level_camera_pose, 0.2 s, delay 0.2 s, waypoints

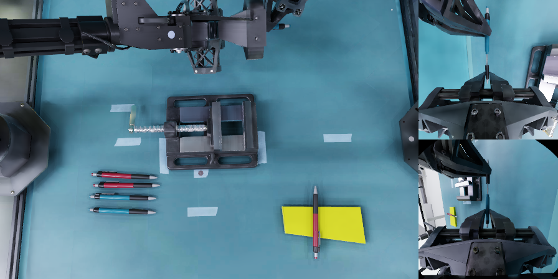R 92 656 380, -33 82 -48, -1 50 86, 9. L -10 661 370, 26 83 49, 3 50 -87, 9. Camera 782, -4 98 22, 100 4 0
R523664345467582452499550586009 L497665342526583549503550413009

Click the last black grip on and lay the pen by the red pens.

R523664345467582453499550587000 L501665342528583548501550413000
